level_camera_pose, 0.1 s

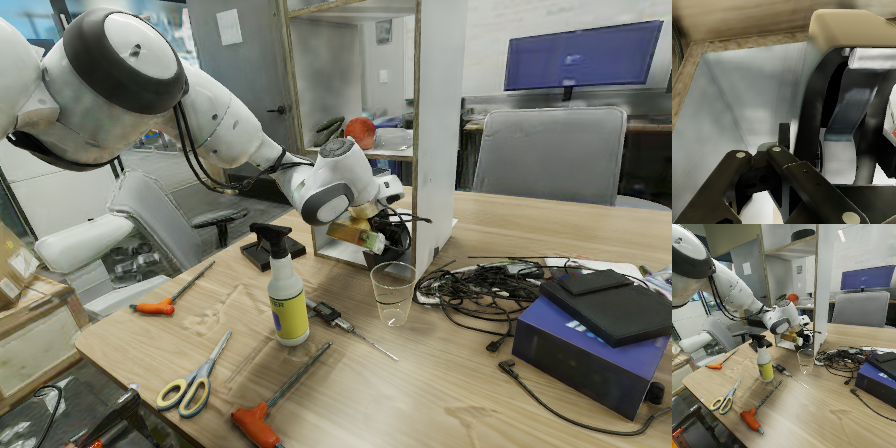R 105 426 769, 33 87 37, -74 -1 67, 58. Camera 486, -3 42 91, 100 8 0
R526606442533587537426499567058

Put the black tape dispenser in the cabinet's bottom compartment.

R526606445533587537426500567018
